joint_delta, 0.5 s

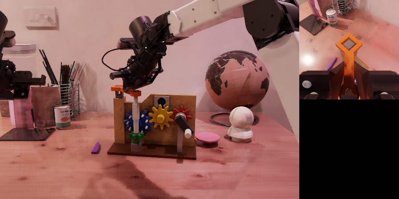R joints 40 118 103 -28 3 1, 446 59 193, 57 44 -69, 61 -79 0, 18. L joints -14 33 35 -36 -12 -8, 241 282 215, 82 1 -58, -1 100 0, 29. Camera -338 -16 350, 97 1 -23, 2 -100 0

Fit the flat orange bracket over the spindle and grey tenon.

R499505480518500499482 L500500500500500500501
